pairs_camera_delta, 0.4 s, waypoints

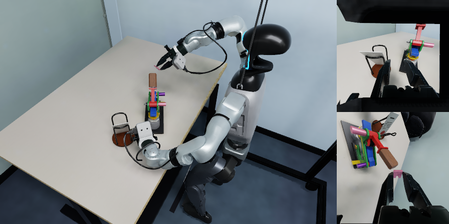R -34 -195 969, -78 54 31, -60 -52 -61, 19. L -110 60 907, -33 -56 76, 94 -24 23, 32. Camera 843, 1 -69 -73

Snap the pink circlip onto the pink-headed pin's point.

R: position x=-18 y=+25 z=-55 rotation rx=-20.1 ry=+8.7 rz=+17.7 grip=-19 | L: position x=+0 y=+0 z=+0 grip=+2
